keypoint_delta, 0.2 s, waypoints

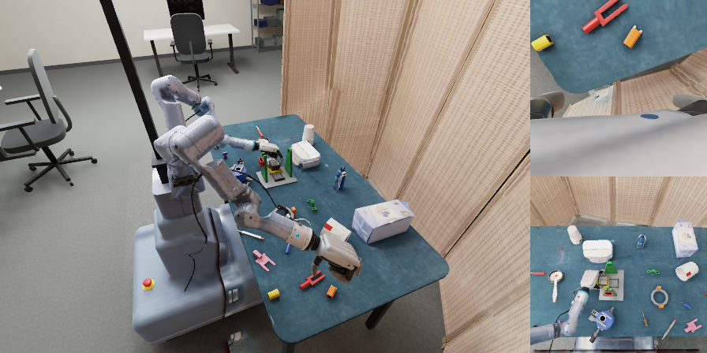R 190 658 354, 0 100 0, 100 0 -2, 103, tips -14 79 134, -22 169 132, -28 82 82, -48 88 81, -64 89 70. L 43 831 1071, 20 87 -45, 98 -14 17, 46, tips -16 101 114, -2 140 136, 8 89 66, 27 85 67, 45 85 61. Camera 873, -1 65 76, 100 1 0

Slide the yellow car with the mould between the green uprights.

R500500500500499500500499500 L507500481454507491544493506t500500500
